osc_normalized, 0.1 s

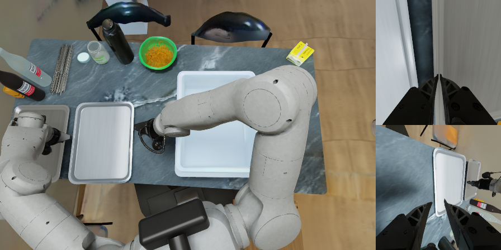R 357 61 173, 19 53 -82, 27 78 57, 34. L 497 462 24, 5 14 -99, 33 93 15, 8. Camera 141 -61 970, 23 -7 -97, -33 -94 -2

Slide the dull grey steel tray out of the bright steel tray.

[0.000, 0.000, 0.000, 0.000, 0.000, 0.000, 0.17, 0.002, -0.001, -0.003, 0.013, -0.002, 0.010, 0.40]
